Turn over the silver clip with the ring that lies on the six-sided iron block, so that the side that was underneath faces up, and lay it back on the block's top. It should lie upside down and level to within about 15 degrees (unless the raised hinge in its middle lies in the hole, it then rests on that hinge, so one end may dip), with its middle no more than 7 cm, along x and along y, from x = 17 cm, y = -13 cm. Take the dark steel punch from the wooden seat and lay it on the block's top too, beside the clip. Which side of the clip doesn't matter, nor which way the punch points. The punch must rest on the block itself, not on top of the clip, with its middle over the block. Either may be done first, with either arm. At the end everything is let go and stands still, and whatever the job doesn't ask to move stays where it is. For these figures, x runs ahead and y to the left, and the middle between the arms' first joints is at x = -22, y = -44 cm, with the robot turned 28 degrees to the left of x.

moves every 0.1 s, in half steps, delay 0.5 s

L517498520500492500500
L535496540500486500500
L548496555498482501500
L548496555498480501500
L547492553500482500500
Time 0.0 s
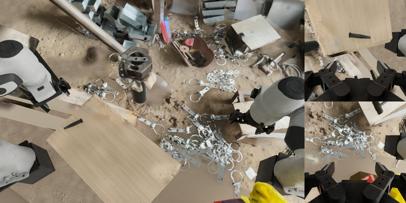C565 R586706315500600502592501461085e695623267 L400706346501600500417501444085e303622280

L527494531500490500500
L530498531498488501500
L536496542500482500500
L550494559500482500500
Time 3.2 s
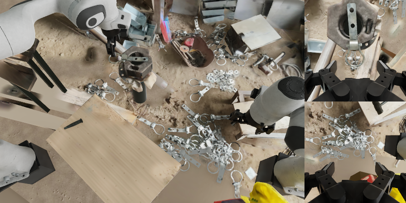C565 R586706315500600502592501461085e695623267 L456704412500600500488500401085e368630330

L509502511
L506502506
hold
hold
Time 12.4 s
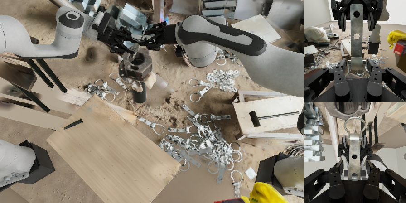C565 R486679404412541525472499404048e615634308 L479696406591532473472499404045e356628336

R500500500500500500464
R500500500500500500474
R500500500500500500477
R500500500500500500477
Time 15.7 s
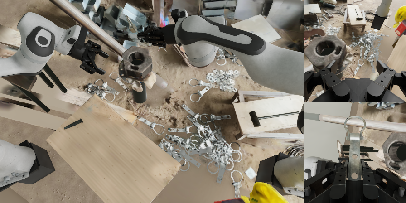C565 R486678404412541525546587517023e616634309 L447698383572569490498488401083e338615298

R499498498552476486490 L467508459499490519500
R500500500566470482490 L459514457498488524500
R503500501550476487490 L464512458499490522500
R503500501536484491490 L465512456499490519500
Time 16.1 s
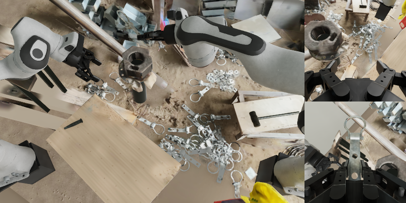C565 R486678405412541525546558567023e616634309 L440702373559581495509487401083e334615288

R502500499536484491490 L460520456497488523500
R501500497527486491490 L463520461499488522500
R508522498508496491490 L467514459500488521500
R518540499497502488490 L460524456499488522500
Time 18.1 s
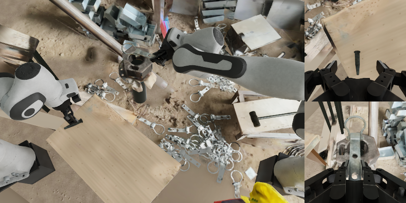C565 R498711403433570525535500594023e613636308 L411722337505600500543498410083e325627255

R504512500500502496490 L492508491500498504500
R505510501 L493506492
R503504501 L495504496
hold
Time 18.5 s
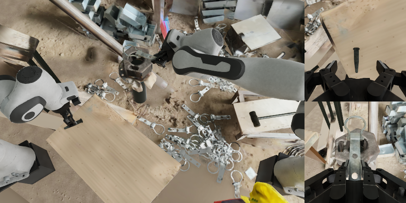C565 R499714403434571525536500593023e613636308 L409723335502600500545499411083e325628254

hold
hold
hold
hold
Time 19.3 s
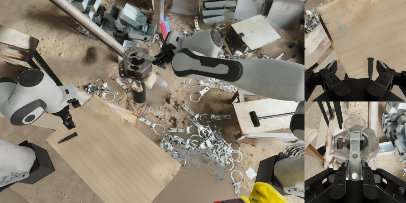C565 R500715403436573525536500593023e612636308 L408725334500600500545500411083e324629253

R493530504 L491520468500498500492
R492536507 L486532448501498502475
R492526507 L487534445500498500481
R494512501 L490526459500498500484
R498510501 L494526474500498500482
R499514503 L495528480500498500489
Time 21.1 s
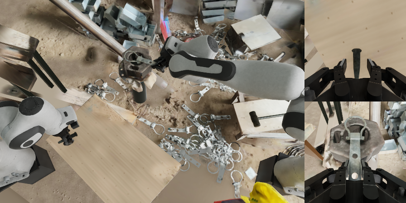C565 R499725404436572524536500593023e609640310 L404740318500600500548500412045e316634249

hold
hold
hold
hold
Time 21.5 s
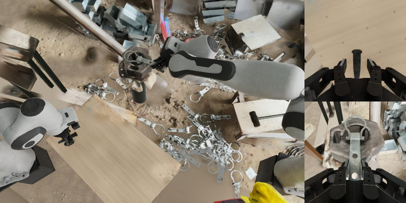C565 R499725404435572524536500593023e609640311 L404742318500600500548500412045e318633249

hold
hold
hold
hold
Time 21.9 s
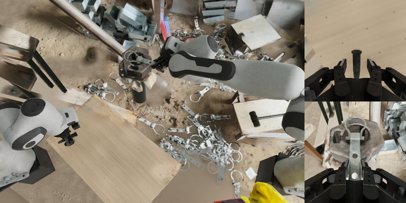C565 R499725404435572524536501593023e609640311 L404742318500600500548500412045e318633249

R502498499500498500522 L500500500500500500460
R502498499500498500522 L500500500500500500460
R502498499500500500522 L500498500500500500460
R502502499500500500514 L500498500500500500467
R517488493500500500509 L500498500500500500476
R531470489 L498500501500500500484
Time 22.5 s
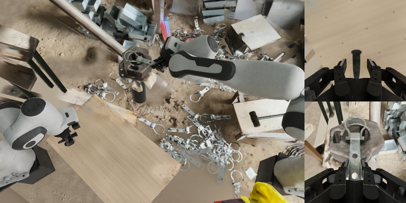C565 R499725404435572524535500594023e609640311 L404742318500600500548500412041e318633248

R546450483500500500511 L498486501500500500484e495518480
R551448480499500498507 L498472501500500500484e489524474
R543464482499500498505 L502468499
R546456480499498498512 L506454503
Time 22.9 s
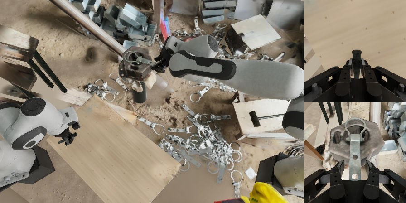C565 R500724404435572524535500594045e611638310 L404742318500600500548500412015e318634248

R557446478501500497513 L508438514
R568434474499500498521 L516428523
R565438472499500498512 L519436524
R547462482499500498516 L517456520
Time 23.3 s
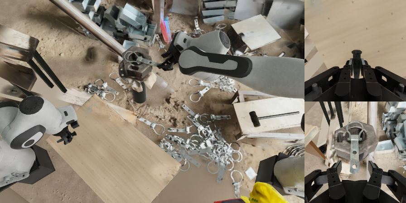C565 R509713400435572524535501593055e620630306 L404738318500600500547500412015e318636245

R534474487499500498509 L512466516
R516490491500500500506 L505484509
R507496496 L502494503
hold
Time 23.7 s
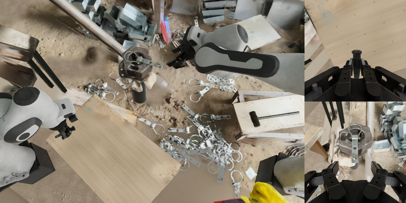C565 R521700396435572524535500594076e631623301 L407725322500600500548500412015e318637244

hold
hold
hold
L516496519502504499490
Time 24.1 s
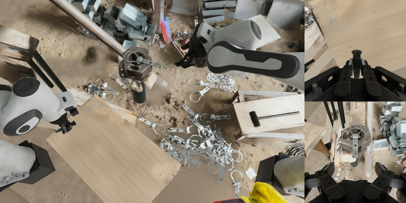C565 R525697394435572524535501594085e638620298 L408721324500600500548500412015e321636245

L529490538502510499490
L541488555502514499490
L544488560501516502490
L543488554503516501490
L542486552503514501490
L541486555504514500490
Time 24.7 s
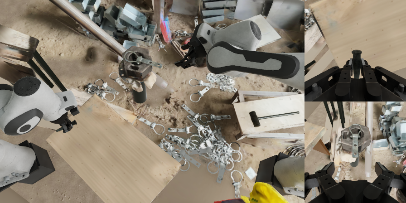C565 R525697394435572524535500594085e638620298 L412720329501600501543501410015e325632249

L544488555503516501490
L528494532501510502490
L525492532503508501490
L533488541504514500490
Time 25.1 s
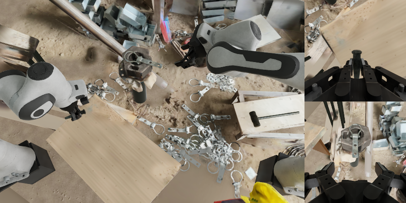C565 R525697394435572524535500594085e638620298 L420717339501600502534502406015e334625259

L547486556502516499490
L528494539498508501490
L525494534503508501490
L533490536505514501490
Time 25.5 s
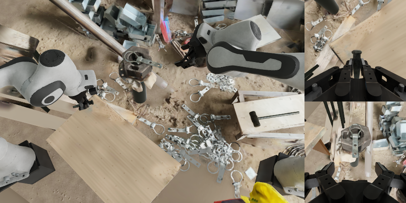C565 R525697394435572524535500594085e638620298 L426715348501600504525504403015e341621270

L547488553503516501490
L529496541497508499490
L527496535502508499490
L534492535505512501490
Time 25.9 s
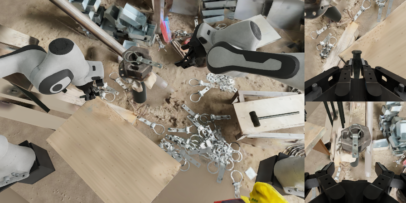C565 R525697394435572524535500594085e638620298 L433713357501600505516505401015e345618281

L549490552504514500490
L528496539499508498490
L525498534500508500490
L534492535504512502490
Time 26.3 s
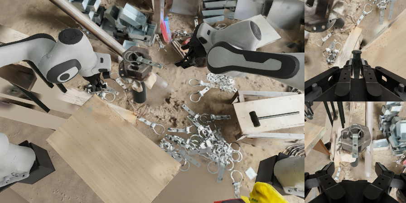C565 R525697394435572524535500594085e638620298 L439712366502600506507506400015e348617294

L550492554503512501490
L526500540500506500490
L525500532501508502490
L535492533504512502490
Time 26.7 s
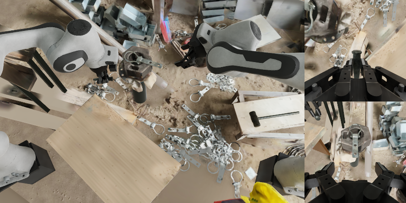C565 R525697394435572524535500594085e638620298 L446711375503600508499508400015e349617308

L550494554502512499490e524532574
L526504540499506498490e517522546
L525500532501508502490
L536490534504510502490
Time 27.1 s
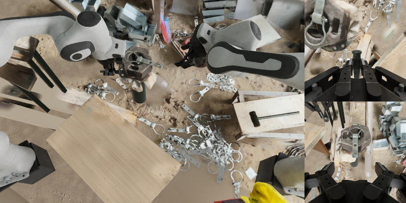C565 R525697394435572524535500594085e638620298 L453710384503600509491509401015e350621323

L551498556503510501490
L529508538500506500490
L525502532500508500490
L533492536503510501490
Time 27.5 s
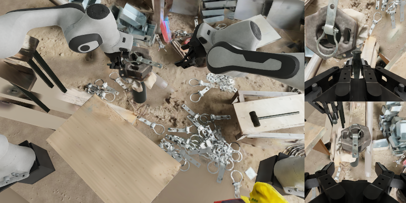C565 R525697394435572524535500594085e638620298 L460710393504599510484510402015e354626334

L548500555503510501490
L532508535500506500490
L530500531500506500490
L533490541503510501490
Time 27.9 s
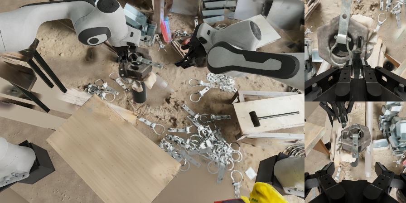C565 R525697394435572524535500594085e638620298 L467711402505599510478511403015e359634343

L548500555503512501490
L532510532500506500490
L523510524500504500490
L520506523501506502490
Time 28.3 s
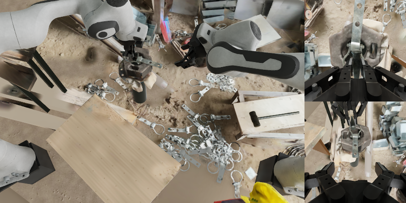C565 R525697394435572524535500594085e638620298 L474712411506599511473512404015e366642349

L527518531499506503490
L527524523498506501490
L517506513
L505500504
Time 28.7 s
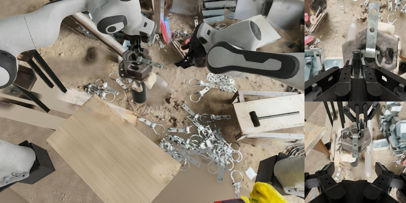C565 R525697394435572524535500594085e638620298 L480714420506599512468513406015e373652353

L501506497
L502514496499502503490
L503512498e510504494
L503510498
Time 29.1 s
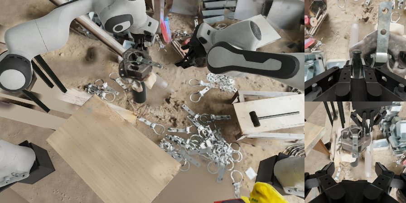C565 R525697394435572524535500594085e638620298 L485718425506599511464512407015e379659354

L504508495
L501508497498500501490
hold
hold
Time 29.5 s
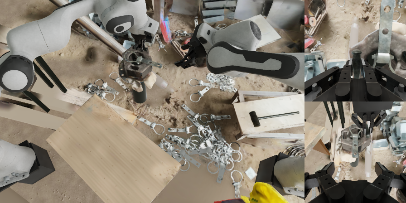C565 R525697394435572524535500594085e638620298 L484721425504599511464511408015e380661354

L504502495
L502502496
L502502496
hold
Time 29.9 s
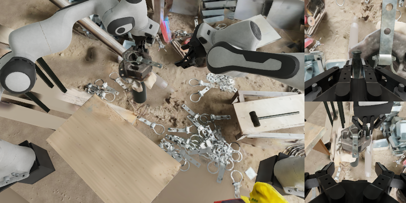C565 R525697394435572524535500594085e638620298 L484723425504599510464511407015e381661354

hold
L502502499500500500514
L502500499500500500514
L502500499500500500514
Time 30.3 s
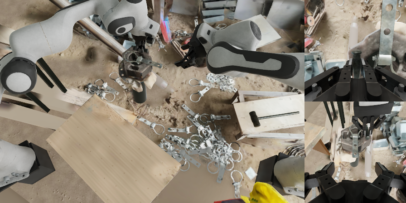C565 R525697394435572524535500594085e638620298 L485723425504599510464511407015e381662354

L500498500499500498508
L499468498
L499438498
L478410483501500502506
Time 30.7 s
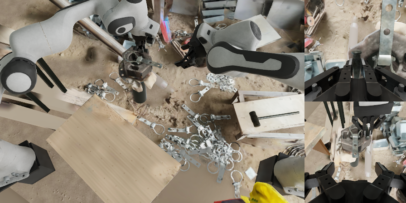C565 R525697394435572524535500594085e638620298 L485723425504599510464511407022e381662354

L461404469501500502506
L439418455500500500513
L429430449500500500509
L442454455500500500511
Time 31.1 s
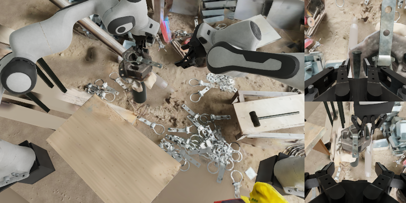C565 R525697394435572524535500594085e638620298 L485718425505599509464511407030e379659353

L461464465500498500505
L485484486
L495496499
Le500496493
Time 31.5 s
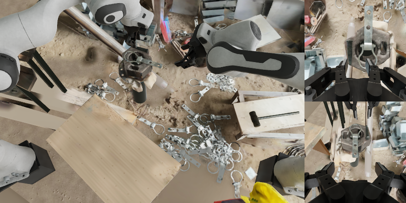C565 R525697394435572524535500594085e638620298 L474700417504599509463510408045e372646349

Le500494493
L500494500
L497494499
hold
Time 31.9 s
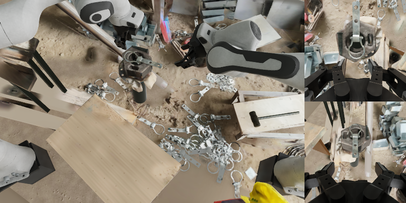C565 R525697394435572524535500594085e638620298 L469696412503600509464510407050e364637344

hold
hold
hold
hold
